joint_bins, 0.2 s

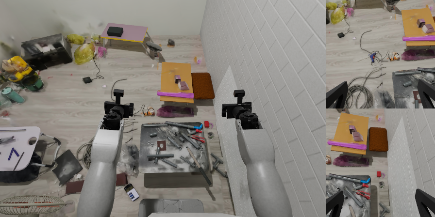R joints 5 -9 -1 96 -1 -41 -1, 600 -301 716, 77 -10 -63, -1 -99 14, 89. L joints -5 9 -1 -98 0 40 -1, 601 280 723, 79 7 -61, -2 -99 -14, 89. Torso joints -65. Base. Camera 160 58 1436, 50 1 -86, 0 -100 0

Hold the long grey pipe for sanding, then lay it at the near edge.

128 128 128 128 128 128 128 252 128 128 128 128 128 128 128 253 128 136 128 128
